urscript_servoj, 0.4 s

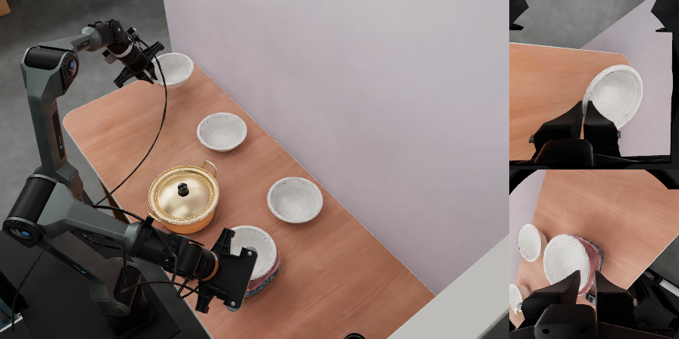R joints -47 66 -33 26 49 -1, 196 -250 106, 42 6 -91, -77 -51 -39, 25. L joints 38 111 -80 -20 46 -39, 374 404 79, 39 1 -92, 92 1 39, 8. Camera -38 -667 1086, 36 49 -79, 81 -59 0
servoj([-0.8170, 1.1530, -0.5755, 0.4484, 0.8596, -0.0099]) # right
rq_move(192) # right
servoj([0.6546, 1.9307, -1.3945, -0.3553, 0.8102, -0.6860]) # left
rq_move(234) # left

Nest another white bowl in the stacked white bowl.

servoj([-0.8449, 1.1109, -0.6183, 0.4147, 0.9462, 0.0042]) # right
rq_move(190) # right
servoj([0.6545, 1.8919, -1.4451, -0.3199, 0.8905, -0.7273]) # left
rq_move(241) # left
